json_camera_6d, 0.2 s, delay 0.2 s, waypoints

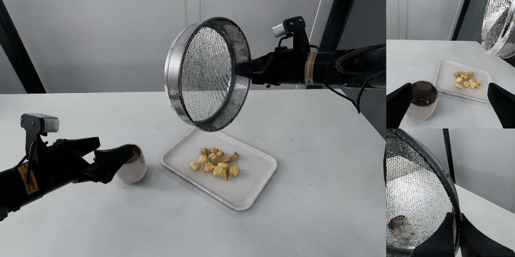R 108 -131 530, -77 -16 61, 62 -37 69, 6. L -158 36 463, 61 -30 73, 79 11 -61, 99. Camera 488, -2 -76 -65
{"right": {"position": [0.108, -0.131, 0.530], "rotation": [-0.118, -0.914, -0.388, 0.623, -0.372, 0.688], "gripper": 0.006}, "left": {"position": [-0.158, 0.036, 0.463], "rotation": [-0.097, -0.948, -0.302, 0.786, 0.113, -0.608], "gripper": 0.099}}

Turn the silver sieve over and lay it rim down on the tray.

{"right": {"position": [0.035, -0.117, 0.545], "rotation": [-0.168, -0.913, -0.371, 0.474, -0.405, 0.782], "gripper": 0.000}, "left": {"position": [-0.146, 0.001, 0.413], "rotation": [-0.142, -0.934, -0.329, 0.643, 0.166, -0.748], "gripper": 0.100}}
